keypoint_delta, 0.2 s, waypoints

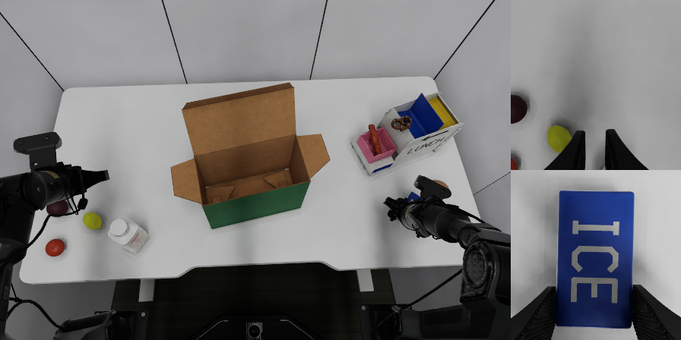R 391 842 260, 23 94 27, 80 -2 -61, 50. L -364 654 284, -9 87 48, 98 -1 21, 12. Camera 880, 0 91 42, 100 0 0

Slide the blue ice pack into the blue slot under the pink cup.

R508488509490498499486499530 L498498502492497504501496506
